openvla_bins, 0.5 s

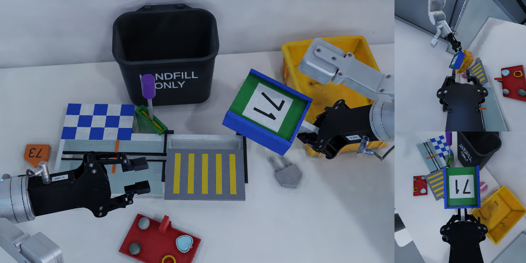R 174 3 665, -49 12 87, 47 -80 37, 10. L -81 61 571, 96 -17 23, 3 86 51, 31. Camera 744, 0 -51 -86

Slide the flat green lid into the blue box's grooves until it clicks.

171 114 152 121 160 192 0 133 123 140 64 139 123 117
